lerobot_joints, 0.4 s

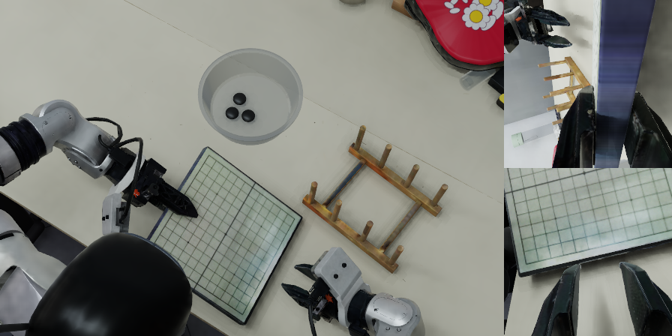R joints -20 -46 18 -8 24 22 69, 232 -72 56, -1 88 -47, 98 -8 -16, 30. L joints -41 78 -46 6 45 -66 10, 224 104 90, 5 -87 -49, -6 49 -87, 15. Camera -19 -158 1076, 33 21 -92, 53 -85 0
{"right_j1.pos": -20.2, "right_j2.pos": -45.6, "right_j3.pos": 18.4, "right_j4.pos": -8.0, "right_j5.pos": 23.9, "right_j6.pos": 22.1, "right_j7.pos": 69.3, "right_grip.pos": 37, "left_j1.pos": -40.7, "left_j2.pos": 78.0, "left_j3.pos": -46.0, "left_j4.pos": 6.3, "left_j5.pos": 44.5, "left_j6.pos": -65.9, "left_j7.pos": 9.9, "left_grip.pos": 19}

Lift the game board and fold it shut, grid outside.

{"right_j1.pos": -19.0, "right_j2.pos": -46.6, "right_j3.pos": 15.8, "right_j4.pos": -7.2, "right_j5.pos": 27.1, "right_j6.pos": 23.1, "right_j7.pos": 71.1, "right_grip.pos": 36, "left_j1.pos": -39.4, "left_j2.pos": 79.1, "left_j3.pos": -44.8, "left_j4.pos": 3.0, "left_j5.pos": 44.5, "left_j6.pos": -63.9, "left_j7.pos": 10.5, "left_grip.pos": 0}
